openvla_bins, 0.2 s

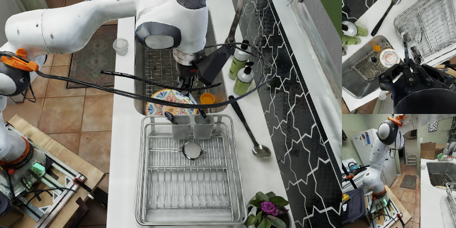R 56 -77 886, 3 53 85, -52 73 -43, 17. Camera 965, 0 -51 -86

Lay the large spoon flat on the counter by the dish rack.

122 115 118 125 131 126 0
